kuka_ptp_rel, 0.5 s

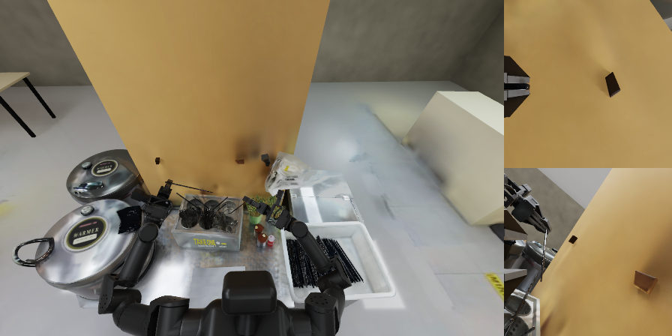R joints -39 -33 32 -102 -112 29 -7, 543 6 444, 51 86 4, 49 -24 -84, 31. L joints -26 57 -7 -106 122 -2 40, 619 420 478, 98 3 -19, 18 -45 88, 6. Camera -83 8 1317, 70 -2 -71, 0 -100 3

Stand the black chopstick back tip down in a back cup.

R: GRIP(31.7)
L: PTP_REL {A1 -28.25, A2 2.90, A3 -16.09, A4 27.19, A5 -15.68, A6 30.98, A7 -7.21}
L: GRIP(0.0)
